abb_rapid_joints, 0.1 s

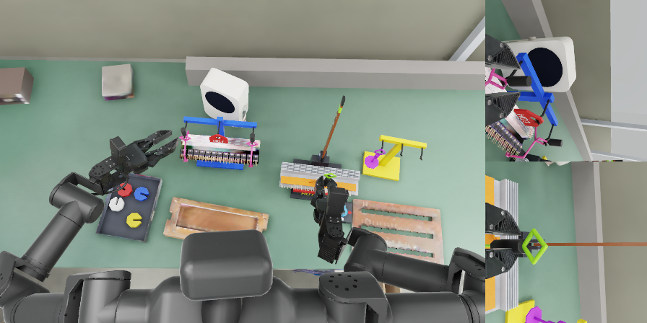R joints -42 -89 93 -144 -70 -19 -63, 387 -297 191, 86 -9 -49, -11 -99 0, 17. L joints -6 59 -22 -107 50 4 -24, 513 184 223, 64 -74 -20, -76 -66 2, 31. Camera 0 -30 1278, 38 -1 -92, 1 -100 1
T_ROB_R: MoveAbsJ [-41.6,-88.9,93.5,-143.6,-69.9,-18.8,-62.6], vmax, fine, tool0;
T_ROB_R: g_MoveTo 17.0;
T_ROB_L: MoveAbsJ [-6.2,59.1,-21.5,-106.6,50.3,4.5,-24.4], vmax, fine, tool0;
T_ROB_L: g_MoveTo 30.9;

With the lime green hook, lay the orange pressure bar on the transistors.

T_ROB_R: MoveAbsJ [-42.5,-92.5,92.8,-146.4,-71.1,-18.3,-61.2], vmax, fine, tool0;
T_ROB_R: g_MoveTo 0.0;
T_ROB_L: g_MoveTo 31.7;
